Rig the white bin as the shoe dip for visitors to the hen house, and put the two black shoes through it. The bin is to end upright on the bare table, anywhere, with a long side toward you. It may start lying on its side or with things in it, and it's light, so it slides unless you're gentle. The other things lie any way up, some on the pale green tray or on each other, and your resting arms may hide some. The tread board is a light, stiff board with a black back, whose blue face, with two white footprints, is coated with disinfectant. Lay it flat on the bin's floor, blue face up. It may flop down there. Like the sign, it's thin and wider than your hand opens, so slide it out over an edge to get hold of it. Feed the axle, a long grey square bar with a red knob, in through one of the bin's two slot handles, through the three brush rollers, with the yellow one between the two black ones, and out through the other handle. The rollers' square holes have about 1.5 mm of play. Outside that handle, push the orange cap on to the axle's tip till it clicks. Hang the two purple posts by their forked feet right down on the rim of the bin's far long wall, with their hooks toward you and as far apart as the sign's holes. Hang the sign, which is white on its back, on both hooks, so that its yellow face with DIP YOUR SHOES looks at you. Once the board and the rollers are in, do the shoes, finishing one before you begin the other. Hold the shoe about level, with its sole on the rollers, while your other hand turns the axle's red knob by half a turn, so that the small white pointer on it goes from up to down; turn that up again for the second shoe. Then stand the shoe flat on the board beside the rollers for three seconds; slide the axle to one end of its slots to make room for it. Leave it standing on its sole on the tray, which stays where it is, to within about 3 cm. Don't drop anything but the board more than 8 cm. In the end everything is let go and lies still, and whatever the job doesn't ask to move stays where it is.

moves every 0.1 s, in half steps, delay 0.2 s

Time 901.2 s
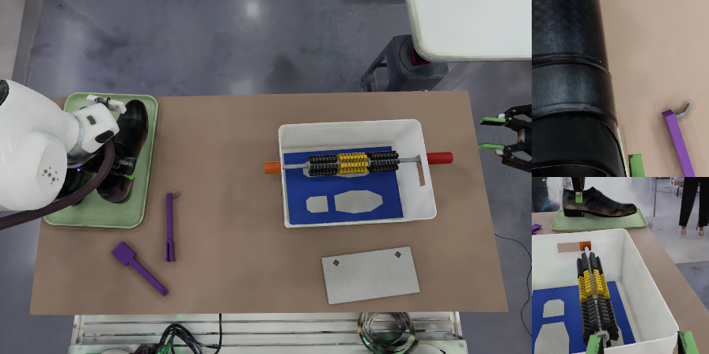C577 R610656310403519517515492598051e632581206 L417686295514599495598485489005e399573189

L493522504
L496518502503498500495
L496512499
L499508499
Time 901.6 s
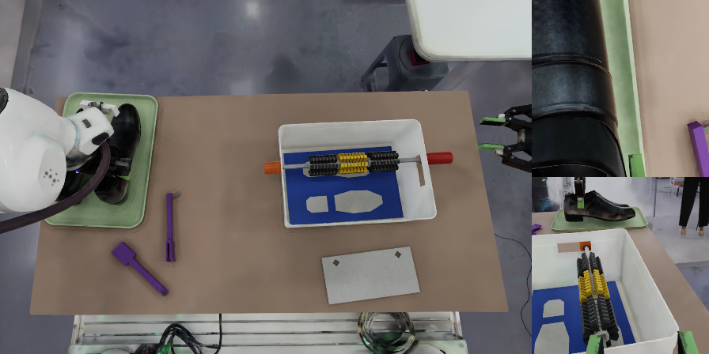C577 R610656310403519517515492598051e632581206 L414692296514599495599486493005e399574191

L499508499
L500514500
L500516500
L500514500
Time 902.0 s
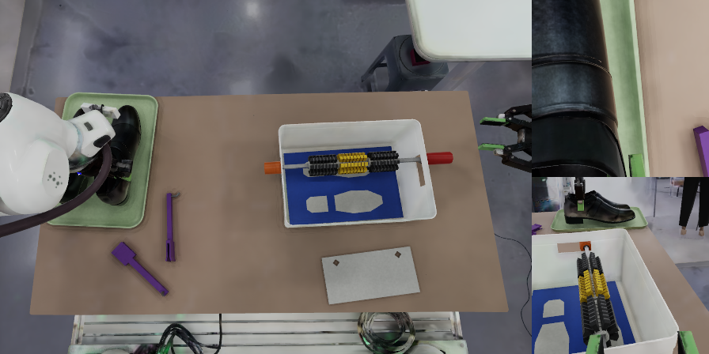C577 R610656310403519517515492598051e632581206 L414694296514599496599486493005e399574192

L499508499
hold
hold
hold
